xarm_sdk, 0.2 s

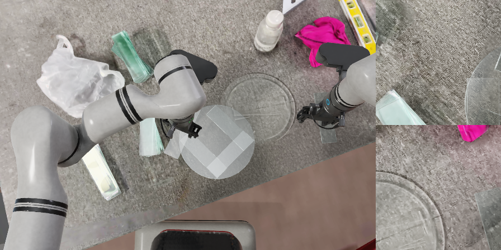R 370 -297 46, 0 0 -100, -14 -99 0, 51. L 337 32 73, 0 1 -100, -40 -92 -1, 38. Camera 157 -1 880, 23 2 -97, 1 -100 -2
right.set_servo_cartesian([370.1, -297.1, 46.3, -180.0, 0.0, -8.1])
right.set_gripper_position(694)
left.set_servo_cartesian([337.4, 32.0, 72.7, -179.6, 0.5, -23.7])
left.set_gripper_position(514)

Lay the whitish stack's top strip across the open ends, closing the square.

right.set_servo_cartesian([378.5, -320.0, 46.1, -180.0, 0.0, -5.0])
right.set_gripper_position(708)
left.set_servo_cartesian([345.1, 5.8, 66.2, -180.0, 0.3, -29.4])
left.set_gripper_position(363)
